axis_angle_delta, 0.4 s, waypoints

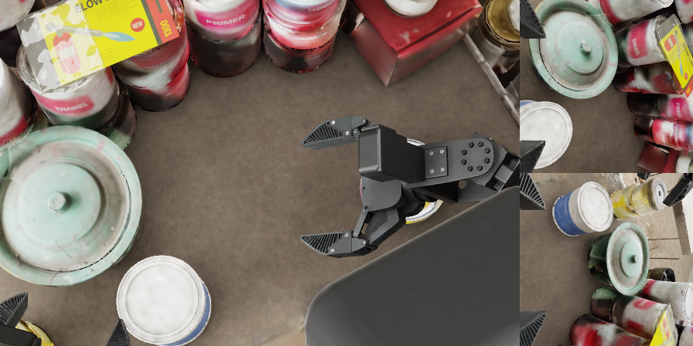R 297 -28 202, 34 70 -63, 90 -43 2, 108. L 273 251 199, 60 -48 -64, -63 -78 -1, 108. Camera 105 100 1107, 24 -10 -96, -40 -92 0

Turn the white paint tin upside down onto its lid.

right position: -3.5 14.2 -5.7; rotation: -0.09 0.04 0.99 27.3
left position: -4.8 -4.2 -5.6; rotation: 0.07 0.15 -0.99 13.7
